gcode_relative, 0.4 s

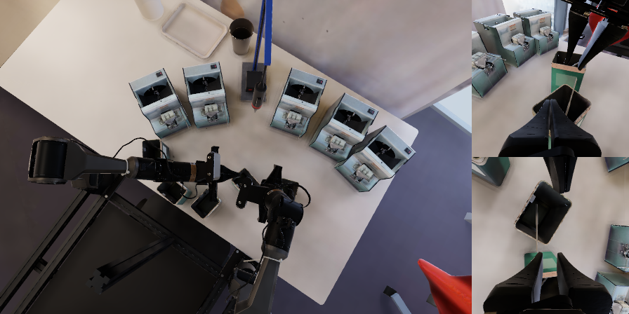R 263 -188 180, 18 24 -95, 93 27 25, 15. L 250 -95 166, 49 -76 -43, -85 -53 -1, 0. Camera 171 -138 989, 15 9 -98, 55 -84 1

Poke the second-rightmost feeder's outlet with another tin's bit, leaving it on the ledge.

T1 G91 G1 X-5.6 Y-1.5 Z-1.7 A-0.5 B1.0 C2.2 S14.8
